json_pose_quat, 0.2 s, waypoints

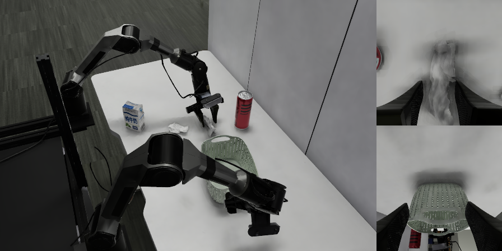R 376 -326 100, 12 55 -83, -98 19 -1, 79. L 451 100 18, 8 -34 -94, -100 0 -8, 43. Camera 20 -824 912, 26 70 -67, 93 -36 0
{"right": {"position": [0.376, -0.326, 0.100], "rotation": [0.230, -0.609, 0.737, 0.184], "gripper": 0.079}, "left": {"position": [0.451, 0.100, 0.018], "rotation": [0.093, 0.689, -0.703, 0.151], "gripper": 0.043}}

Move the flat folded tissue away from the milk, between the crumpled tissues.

{"right": {"position": [0.375, -0.326, 0.100], "rotation": [0.230, -0.609, 0.736, 0.184]}, "left": {"position": [0.452, 0.101, 0.021], "gripper": 0.045}}
